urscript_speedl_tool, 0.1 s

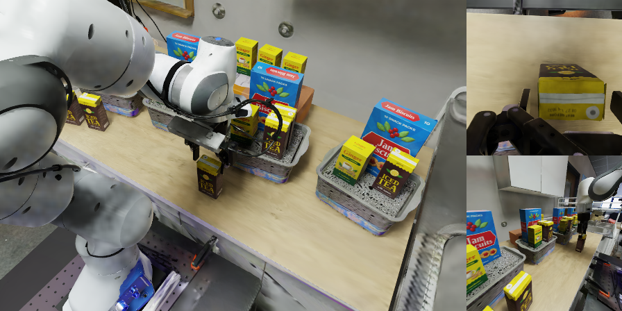R -48 676 588, -7 99 -11, -86 -1 52, 85. Camera 790, 2 73 68, 100 -2 0

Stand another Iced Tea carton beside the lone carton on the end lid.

speedl(in_tool([0.002, -0.001, -0.004, 0.00, 0.00, 0.00]), a=5)
rq_move(21)
